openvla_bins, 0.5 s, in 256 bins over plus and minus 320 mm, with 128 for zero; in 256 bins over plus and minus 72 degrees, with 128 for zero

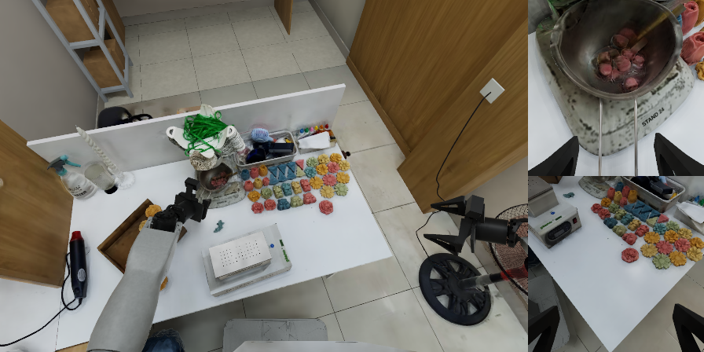R 442 118 683, -73 -6 68, 47 -77 43, 89. L -224 83 934, 28 -26 92, 93 32 -19, 59. Base. Head 0 60. Camera 942, 0 -50 -87

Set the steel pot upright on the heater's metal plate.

128 128 128 128 128 128 252 129 128 133 128 128 128 54 128 128 128 128 128
